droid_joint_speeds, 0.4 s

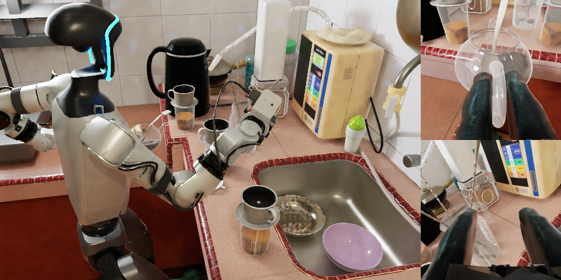R joints -42 -17 -16 -3 39 59 17, 420 -85 305, 81 57 -11, 50 -78 -38, 36. L joints 72 32 -2 -28 -25 -40 -10, 112 203 178, 97 -8 -21, -8 -100 0, 9. Camera -119 -733 738, 42 74 -53, 87 -50 0

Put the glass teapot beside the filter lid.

[0.00, 0.00, 0.00, 0.00, 0.00, 0.00, 0.00, 0.51, -0.01, 0.44, 0.08, -0.11, -0.10, 0.00, -0.35, 1.00]
